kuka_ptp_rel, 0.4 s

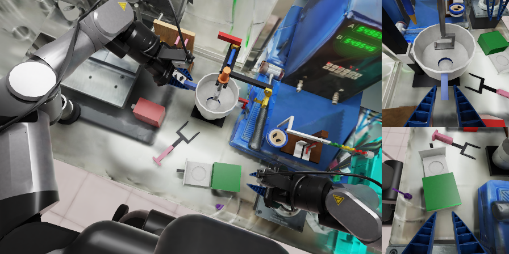R joints -73 -92 93 -122 60 -33 21, 276 -163 101, 1 59 -81, 100 1 2, 26. L joints -81 53 -84 -48 -26 -71 7, 483 124 162, -1 -76 -65, -100 2 0, 29. Camera 159 44 882, 26 3 -96, 33 -94 6

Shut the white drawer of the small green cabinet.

R: PTP_REL {A1 -0.92, A2 2.16, A3 0.42, A4 0.81, A5 1.72, A6 -0.93, A7 1.10}
R: GRIP(26.0)
L: PTP_REL {A1 -0.72, A2 1.75, A3 0.21, A4 1.40, A5 0.30, A6 -3.22, A7 0.47}
L: GRIP(29.8)
